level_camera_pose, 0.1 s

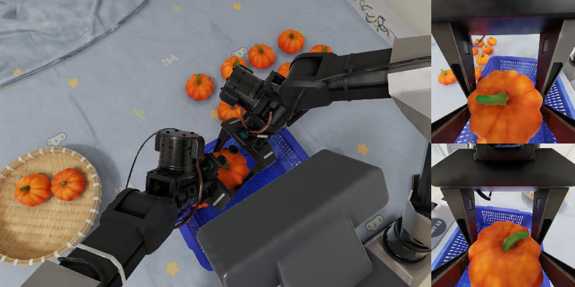R 31 557 172, -42 83 -37, -66 0 75, 78. L 16 565 159, 48 77 42, 66 0 -75, 79. Camera 747, 0 93 37, 100 0 0
R508639293458583463434500575078 L504641290548577542566500425079

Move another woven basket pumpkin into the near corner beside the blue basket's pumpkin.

R508640293458583463434500575037 L504641290548577542566500425093
